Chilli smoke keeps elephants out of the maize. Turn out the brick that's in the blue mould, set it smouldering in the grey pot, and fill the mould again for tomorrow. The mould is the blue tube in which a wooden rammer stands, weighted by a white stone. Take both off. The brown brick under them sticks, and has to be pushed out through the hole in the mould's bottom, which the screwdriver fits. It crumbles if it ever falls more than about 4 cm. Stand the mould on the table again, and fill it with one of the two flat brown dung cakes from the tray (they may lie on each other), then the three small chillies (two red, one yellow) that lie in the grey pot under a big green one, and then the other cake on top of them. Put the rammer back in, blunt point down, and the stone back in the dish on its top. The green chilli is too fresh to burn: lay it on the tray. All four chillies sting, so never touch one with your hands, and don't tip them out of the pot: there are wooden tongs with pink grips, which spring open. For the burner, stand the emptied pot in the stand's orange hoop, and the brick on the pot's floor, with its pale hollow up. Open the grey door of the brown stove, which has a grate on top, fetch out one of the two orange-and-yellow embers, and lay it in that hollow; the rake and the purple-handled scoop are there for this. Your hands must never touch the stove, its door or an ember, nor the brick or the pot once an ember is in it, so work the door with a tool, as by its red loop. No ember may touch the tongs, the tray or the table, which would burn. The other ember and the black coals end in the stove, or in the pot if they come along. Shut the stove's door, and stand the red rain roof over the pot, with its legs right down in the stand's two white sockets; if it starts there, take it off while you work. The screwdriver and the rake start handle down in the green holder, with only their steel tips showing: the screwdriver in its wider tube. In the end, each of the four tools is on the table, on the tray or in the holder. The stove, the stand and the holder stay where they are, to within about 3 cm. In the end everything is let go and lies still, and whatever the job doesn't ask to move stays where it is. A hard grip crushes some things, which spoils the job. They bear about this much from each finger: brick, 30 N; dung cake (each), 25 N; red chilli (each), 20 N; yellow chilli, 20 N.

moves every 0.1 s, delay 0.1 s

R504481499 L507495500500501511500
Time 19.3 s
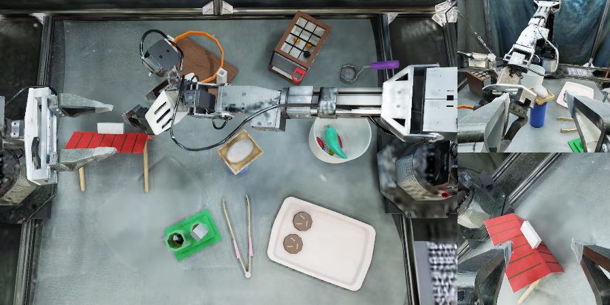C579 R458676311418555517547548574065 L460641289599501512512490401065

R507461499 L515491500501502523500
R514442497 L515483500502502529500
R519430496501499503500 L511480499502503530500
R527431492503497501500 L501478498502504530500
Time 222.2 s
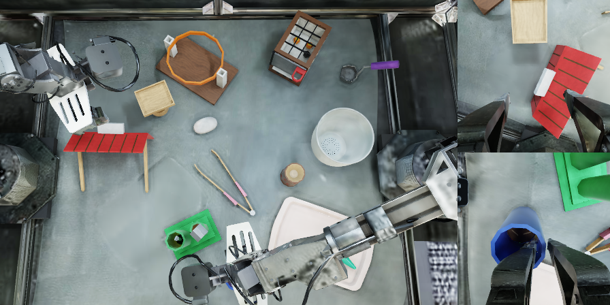C579 R510692234483599497480500598023 L446673310521597514541504409065

R497495498 L552525511513501504500
R497488499 L546522513512502504500
R496481499 L540519513511502503500
R497473499 L530514513508501501500
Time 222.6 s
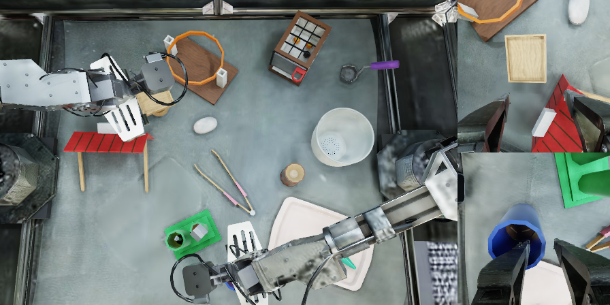C579 R511692234485599497481499598025 L461683314515595526540519410065

R497466500499501503500 L522511513506501500500
R503464508499506503500 L512506512504500500500
R508466515499511503500 L505502513
R519473529500518503500 L502499509
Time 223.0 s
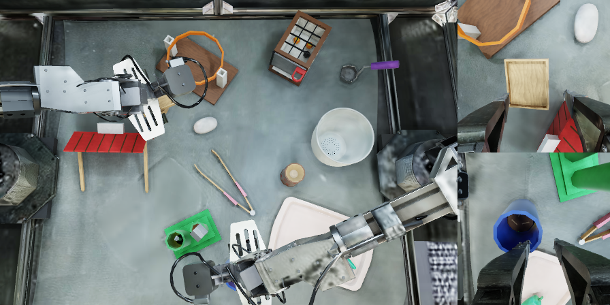C579 R512685235485599498484500599025 L466687317513594530539523411065

R529482541501524501500 L501498507
R535489548501527501500 L502496505
R538492551502529501500 L502497504
R540494551502530500500 L502497504
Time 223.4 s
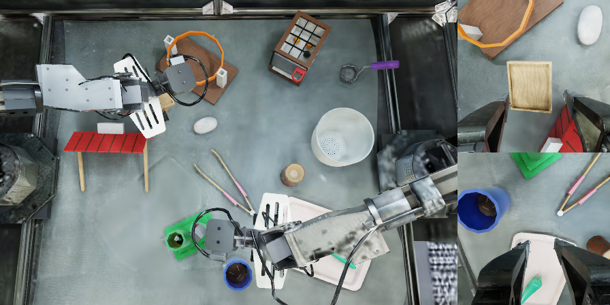C579 R524680251485599505519498598025 L466687318513594531539524411065

R540496551502529500500 L501497503
R541497552502529500500 L501497502
R542498552503530499500 L501498501
R541498552503530499500
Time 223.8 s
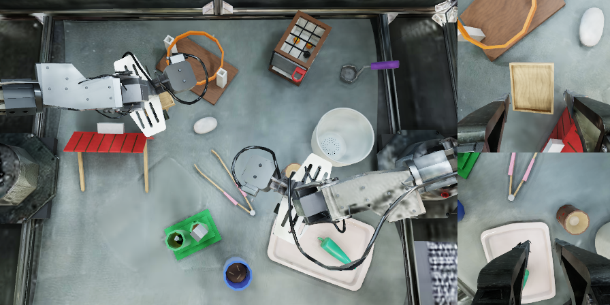C579 R536679267488599511550497587025 L466687319514594531539524411065

R542499552503530498500
R542500551503530499500
R543500551503530498500
R528501533502519498500
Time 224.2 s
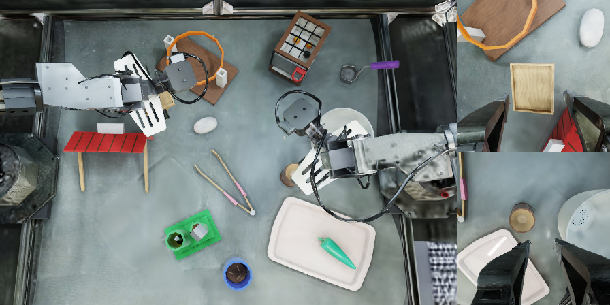C579 R552678287495598517581494558025 L466687319514594531539524411065

R514502516501508499500
R504502504
R502502502
R501502502
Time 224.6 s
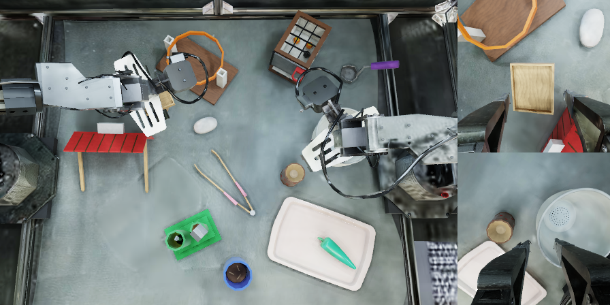C579 R555678291496598518585494552025 L466687319514594531539524411065

R501501501
R501501501
hold
R501502501
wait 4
R500504500 L500503501
R500509500 L499509503
R500512500 L499513503
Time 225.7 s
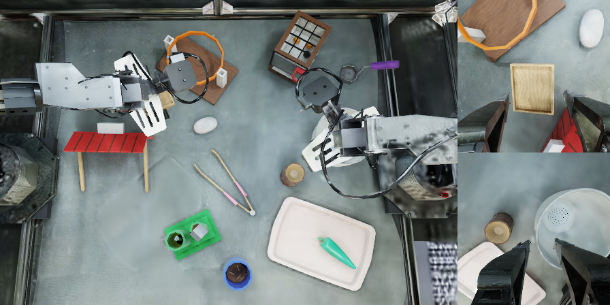C579 R555679291497598518585493552025 L467687319515594532539524411065

R499512500 L497517502500501501500
R499513501 L495520500
R500514501 L495521499
R500515501 L495517499499499503500
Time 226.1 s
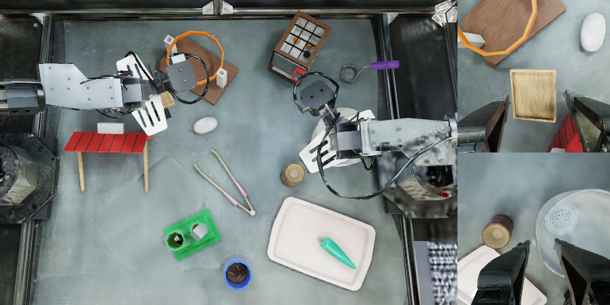C579 R555683291497598518585493552025 L467689320517593532538524411065

R499515500 L494513499499499503500
R499516500 L494510499
R500516500 L494509499
R500510500 L493509502
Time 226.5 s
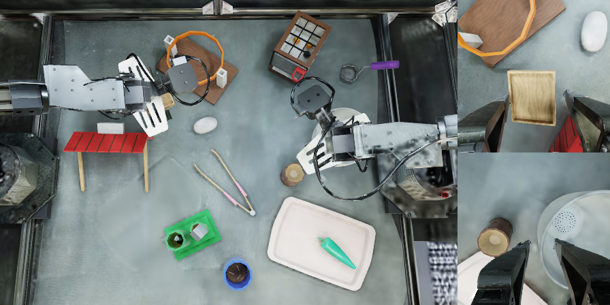C579 R555690291497598518585493552025 L467691320517593532538524411065

R500504500 L491509506
L492507509
L492506509
R500501500500501500475 L494505505
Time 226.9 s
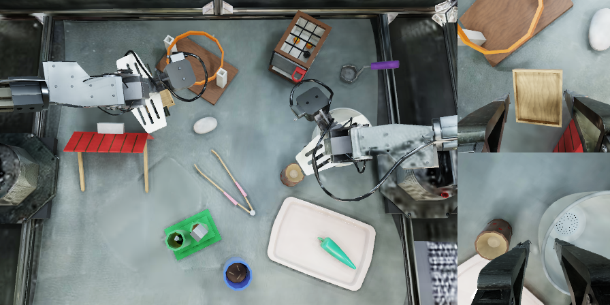C579 R555691291497598518585493552025 L466692323515593532539524411065

R500501500500501500475 L496505501
R500500500500500500488 L497505498
L497505498
L497505498
